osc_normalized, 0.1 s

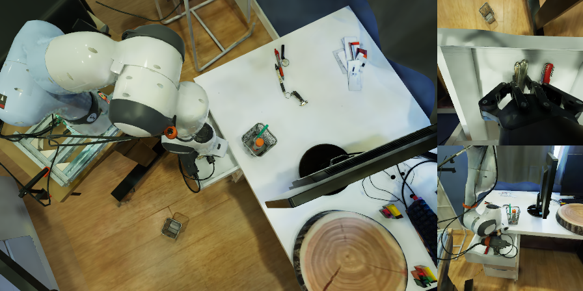R 348 176 -119, -1 0 -100, -92 38 1, 31. Camera 526 42 1038, -13 16 -98, 78 63 0

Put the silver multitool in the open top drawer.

[-0.003, 0.000, 0.003, 0.000, 0.000, 0.000, 0.89]
